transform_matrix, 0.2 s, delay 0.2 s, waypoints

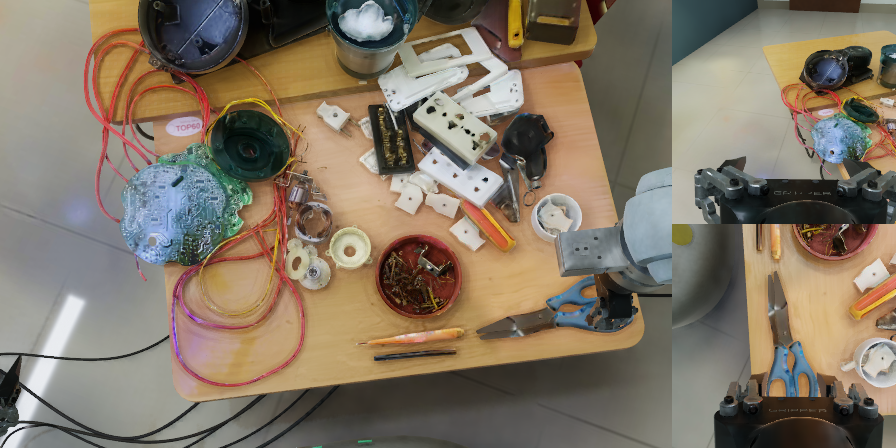R 296 -317 78, 0 -1 -100, 100 -6 0, 54. L 300 347 249, 79 -18 -59, -25 -97 -4, 104. Camera 132 8 1073, 28 -4 -96, -14 -99 0
right matrix: 0.064 0.998 -0.003 0.296 0.998 -0.064 -0.006 -0.317 -0.007 -0.003 -1.000 0.078; gripper: 0.054
left matrix: 0.565 -0.251 0.786 0.300 -0.177 -0.967 -0.182 0.347 0.806 -0.036 -0.591 0.249; gripper: 0.104

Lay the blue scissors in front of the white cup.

right matrix: 0.070 0.998 -0.003 0.296 0.998 -0.070 -0.003 -0.327 -0.004 -0.003 -1.000 0.134; gripper: 0.055
